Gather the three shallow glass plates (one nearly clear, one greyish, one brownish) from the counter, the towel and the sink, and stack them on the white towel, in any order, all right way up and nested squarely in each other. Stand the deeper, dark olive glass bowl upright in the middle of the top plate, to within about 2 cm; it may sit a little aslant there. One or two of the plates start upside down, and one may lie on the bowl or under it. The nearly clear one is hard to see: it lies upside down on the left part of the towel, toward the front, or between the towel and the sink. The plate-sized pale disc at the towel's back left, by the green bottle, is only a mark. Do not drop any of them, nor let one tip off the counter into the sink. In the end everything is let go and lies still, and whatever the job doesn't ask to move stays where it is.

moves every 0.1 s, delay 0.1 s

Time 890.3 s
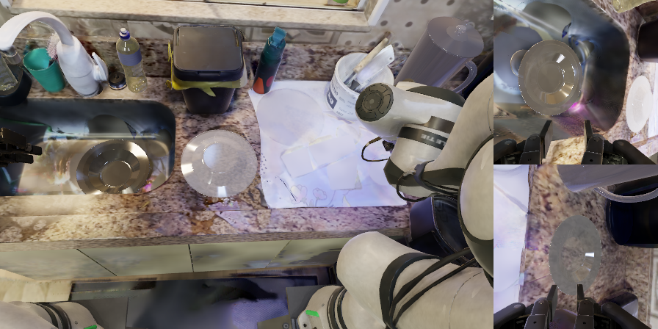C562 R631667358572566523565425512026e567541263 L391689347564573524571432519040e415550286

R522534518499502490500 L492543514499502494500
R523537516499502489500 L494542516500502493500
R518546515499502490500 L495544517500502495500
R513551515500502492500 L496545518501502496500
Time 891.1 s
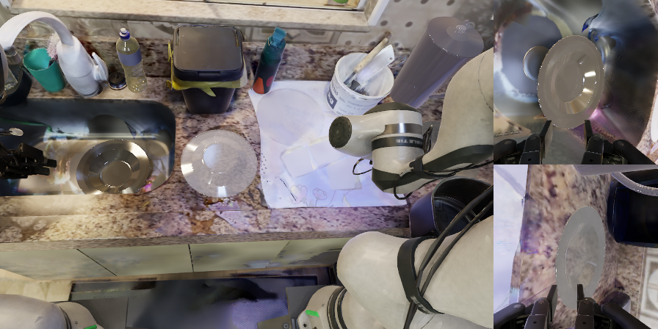C562 R639691361584551520549414513026e592551293 L389717352569570519566428522040e411574313

R503541510502501495500e521535544 L499530515503501499500
R504527509502501497500e511524531 L498526515503501499500
R504514509502500498500 L498522514503500499500
R505503509502500498500 L498519514503500499500
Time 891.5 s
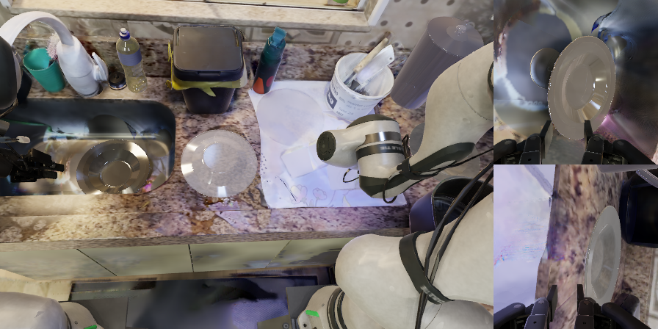C562 R639702362585549519548413513026e598558303 L389726354570569519566428522040e409582318

R505498507502500497500 L498517513503500499500
R505497506502500497500 L498515512503500500500
R504498505502500498500 L498513511504500500500
R503499504 L498511511504500500500
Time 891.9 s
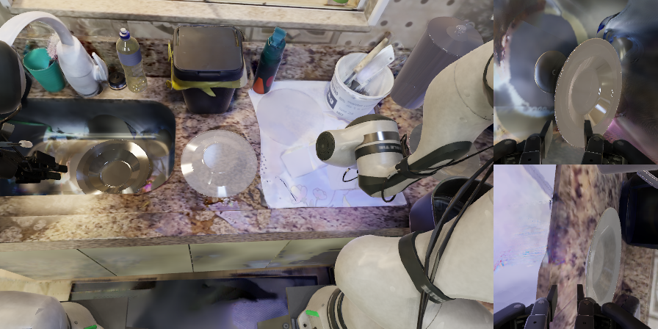C562 R639701362585548520547412512026e598559304 L389730355570569519565427522040e408586319

R502500503 L498511510503500500500
R501501501 L498511511503500500500
L498509510503500500500
L498506510503500500500
